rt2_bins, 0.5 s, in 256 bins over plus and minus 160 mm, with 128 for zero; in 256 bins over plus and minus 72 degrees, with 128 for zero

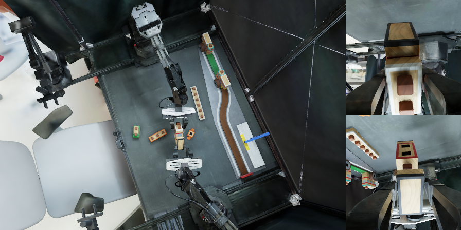R -40 -142 214, 13 66 -74, -95 30 10, 30. L -19 -66 179, -25 -69 -68, 96 -28 -7, 31. Camera -107 -197 1349, 8 18 -98, 93 -37 1

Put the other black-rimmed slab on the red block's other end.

0 129 131 123 127 126 130 255 128 128 128 128 128 128 255
